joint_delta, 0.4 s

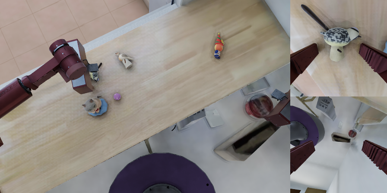R joints 155 -36 -112 -116 80 127 6, 317 -417 82, 0 1 -100, 63 -78 -1, 92. L joints -1 67 -9 -85 -77 88 24, 530 214 18, -1 -7 -100, -100 -10 1, 79. Camera 224 45 1044, 19 -3 -98, -13 -99 0

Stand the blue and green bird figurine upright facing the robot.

L442657611615515629447499
